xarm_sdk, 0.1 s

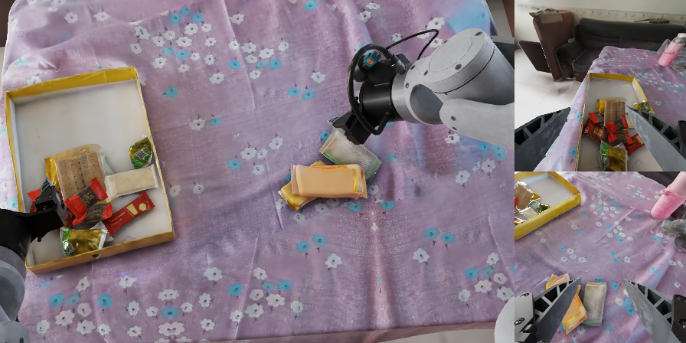R 396 -288 132, 52 22 -82, 50 -86 9, 62. L 452 186 168, 80 -15 -58, -16 -99 4, 83. Camera 100 2 825, 34 -17 -93, -44 -90 0
right.set_servo_cartesian([395.7, -288.2, 132.4, 173.7, -33.9, 33.9])
right.set_gripper_position(642)
left.set_servo_cartesian([452.2, 186.0, 168.0, 176.0, -54.2, -5.8])
left.set_gripper_position(850)

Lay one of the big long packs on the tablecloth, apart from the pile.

right.set_servo_cartesian([378.7, -277.3, 123.2, 173.9, -27.2, 39.8])
right.set_gripper_position(623)
